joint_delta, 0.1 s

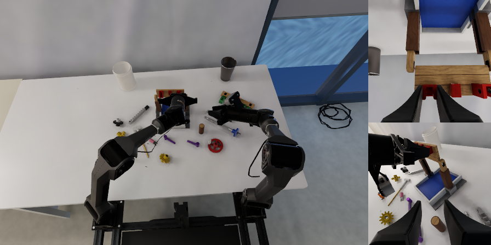R joints -8 97 -51 82 62 -103, 370 -174 188, 45 79 -41, 74 -59 -33, 31. L joints -49 117 -97 58 43 101, 461 -26 193, 83 -4 -56, 6 100 1, 20. Camera -124 -39 979, 49 0 -87, -5 -100 -3

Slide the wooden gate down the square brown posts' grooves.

R500500500500500500499 L511516455414517581480
